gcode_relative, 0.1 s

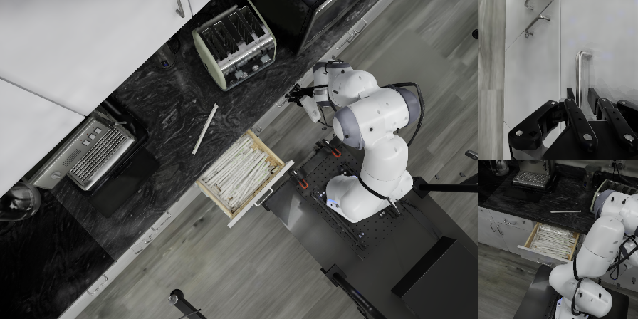R 480 -153 -123, 55 36 -76, 81 1 59, 26. Camera 342 318 1239, 7 -6 -100, -70 -72 0

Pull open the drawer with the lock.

G91 G1 X0.0 Y0.0 Z0.0 A0.0 B0.0 C0.0 S25.8
